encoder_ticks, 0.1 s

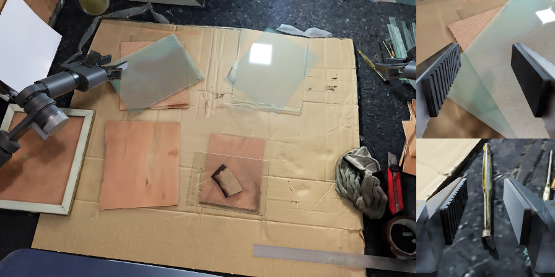R joints -41 80 145 -36 12 72 -89, 804 -456 52, 56 42 -71, 60 -80 0, 33. L joints -104 -71 126 -104 -3 54 -27, 686 307 72, 76 -24 -60, -30 -95 0, 45. Camera 49 -49 975, 43 6 -90, 14 -99 0
1581,2956,3701,1637,2179,2863,1038,33,869,1242,3484,865,2018,2661,1746,45

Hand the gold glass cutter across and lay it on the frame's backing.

1581,2957,3701,1634,2180,2866,1038,34,869,1242,3484,865,2018,2661,1746,46
